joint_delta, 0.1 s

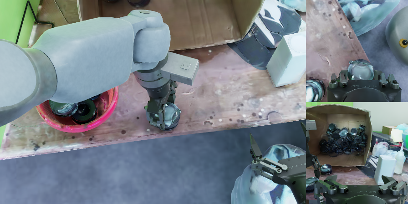R joints -98 81 34 127 9 -14 -5, 421 -219 151, 95 12 -28, 13 -99 0, 103. L joints -34 -84 104 -63 -48 11 51, 521 -19 22, -8 -16 -98, -90 44 1, 61. Camera 117 51 967, 42 -4 -90, -9 -100 0

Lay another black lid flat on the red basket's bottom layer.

L455523490463485522512485
